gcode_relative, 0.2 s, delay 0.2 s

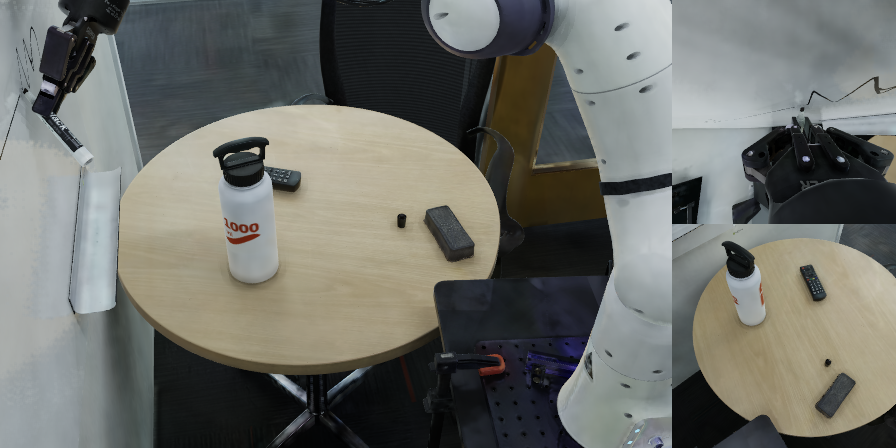R 227 707 493, -64 44 -63, 72 5 -70, 17. Camera -588 398 1010, 74 -4 -67, -6 -100 -1

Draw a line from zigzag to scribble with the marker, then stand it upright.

G91 G1 X0.4 Y-6.0 Z0.0 A-0.1 B0.1 C-0.1 S0.0
